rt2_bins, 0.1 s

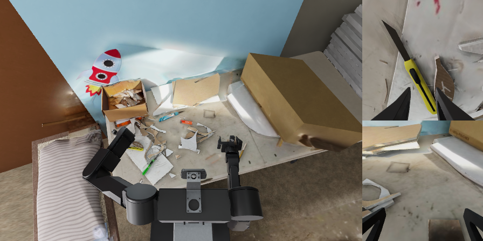R 441 -234 102, 93 -1 -36, 0 -100 1, 99. L 411 395 59, 1 0 -100, 86 -52 1, 31. Camera -110 25 1355, 47 3 -88, 2 -100 -2

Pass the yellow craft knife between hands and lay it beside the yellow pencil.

0 128 128 128 128 128 128 2 128 128 126 128 128 128 172
